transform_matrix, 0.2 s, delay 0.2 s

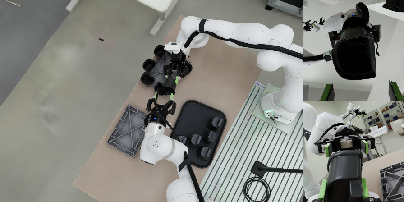R 583 -116 211, -24 96 17, 86 29 -43, 46. L 580 -33 247, 28 -95 -11, 89 30 -35, 76. Camera 465 289 1528, 11 -19 -97, -86 -51 0
right matrix: 0.457 0.856 -0.242 0.583 -0.039 0.292 0.956 -0.116 0.889 -0.427 0.167 0.211; gripper: 0.046
left matrix: -0.369 0.886 0.281 0.580 -0.005 0.301 -0.954 -0.033 -0.929 -0.353 -0.106 0.247; gripper: 0.076

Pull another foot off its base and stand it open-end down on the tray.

right matrix: 0.264 0.932 -0.248 0.509 0.368 0.141 0.919 -0.112 0.892 -0.334 -0.306 0.202; gripper: 0.005
left matrix: -0.020 0.993 0.116 0.610 0.249 0.118 -0.961 -0.033 -0.968 0.010 -0.250 0.230
